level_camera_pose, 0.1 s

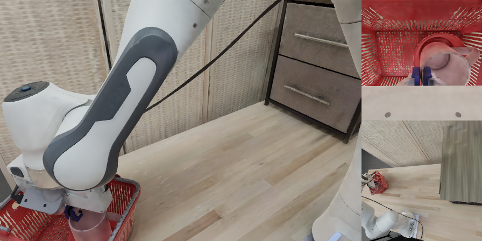R -245 459 350, 0 100 0, 96 0 -27, 5. Camera 566, -1 53 85, 100 2 0
R439615337500600500596500473005

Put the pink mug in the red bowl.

R438617337500600500596500472000
